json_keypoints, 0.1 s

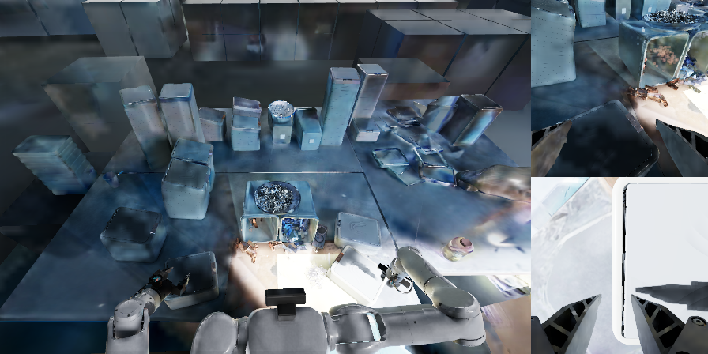R 232 -544 124, -1 1 -100, 71 70 0, 27. L 254 405 325, 77 -30 -56, -36 -93 0, 83. Camera -112 60 1269, 69 -3 -72, -5 -100 -1
{"right": {"points": [232.6, -545.6, 244.4, 214.8, -560.8, 124.3, 248.5, -527.5, 124.5]}, "left": {"points": [160.9, 440.7, 392.5, 235.2, 357.2, 325.1, 272.0, 452.9, 325.1]}}

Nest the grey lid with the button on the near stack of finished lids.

{"right": {"points": [232.5, -546.8, 235.1, 214.3, -562.0, 115.1, 248.6, -528.4, 115.2]}}
